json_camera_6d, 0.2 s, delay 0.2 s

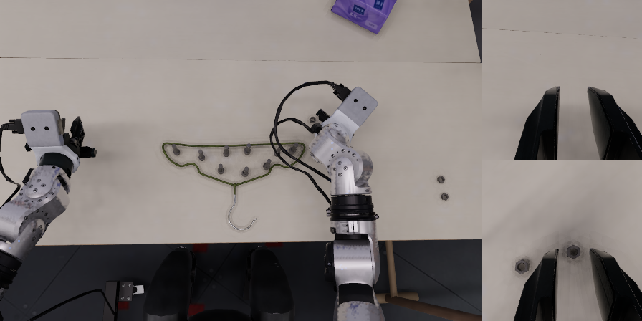R 200 -70 728, 35 -27 90, 77 63 -12, 25. L -309 -69 650, -11 -72 68, 99 -8 7, 22. Camera 719, 5 -25 -97
{"right": {"position": [0.200, -0.070, 0.728], "rotation": [0.534, -0.730, -0.427, 0.768, 0.629, -0.116], "gripper": 0.025}, "left": {"position": [-0.309, -0.069, 0.650], "rotation": [-0.007, -0.687, -0.726, 0.994, -0.084, 0.070], "gripper": 0.022}}

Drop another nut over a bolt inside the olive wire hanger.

{"right": {"position": [0.202, -0.068, 0.736], "rotation": [0.515, -0.740, -0.432, 0.777, 0.616, -0.129], "gripper": 0.025}, "left": {"position": [-0.309, -0.070, 0.650], "rotation": [-0.006, -0.687, -0.727, 0.994, -0.083, 0.071], "gripper": 0.022}}
